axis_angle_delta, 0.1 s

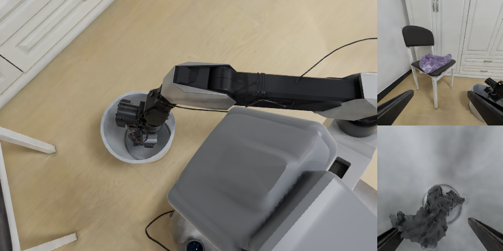R 406 -43 171, 18 13 -98, 60 -80 0, 88. L 144 342 577, 92 5 -38, 5 -100 -1, 89. Camera 181 37 1117, 13 -18 -97, -80 -60 0

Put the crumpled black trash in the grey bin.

right position: 0.3 -0.1 5.7; rotation: 0.31 -0.58 -0.76 1.6; gripper: 8.9
